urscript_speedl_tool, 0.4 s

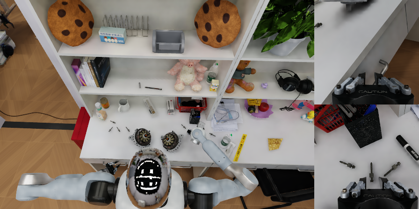R 274 1337 647, 1 89 46, 88 21 -43, 29. L -277 1419 439, 41 67 62, 55 37 -75, 21. Camera 1368, 1 82 57, 100 -1 0

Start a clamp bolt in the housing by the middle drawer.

speedl(in_tool([0.002, 0.004, 0.024, -0.01, 0.01, -0.03]), a=5) # right
rq_move(179) # right
speedl(in_tool([0.000, 0.000, 0.000, 0.00, 0.00, 0.00]), a=5) # left
rq_move(198) # left
